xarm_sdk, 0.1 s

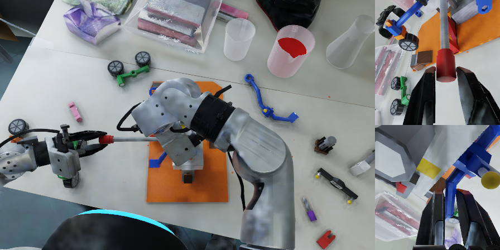R 306 43 121, 33 5 -94, -64 75 -18, 10. L 252 173 102, 50 -78 -38, -71 -12 -69, 18. Camera 83 -44 682, 37 6 -93, 16 -99 0
right.set_servo_cartesian([306.3, 42.9, 121.3, -169.1, 16.0, -136.3])
right.set_gripper_position(105)
left.set_servo_cartesian([252.2, 173.1, 102.3, -118.8, -38.1, -128.6])
left.set_gripper_position(184)

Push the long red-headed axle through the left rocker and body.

right.set_servo_cartesian([306.3, 42.8, 121.2, -169.1, 15.9, -136.3])
right.set_gripper_position(0)
left.set_servo_cartesian([252.4, 166.8, 103.6, -118.9, -37.8, -129.1])
left.set_gripper_position(42)
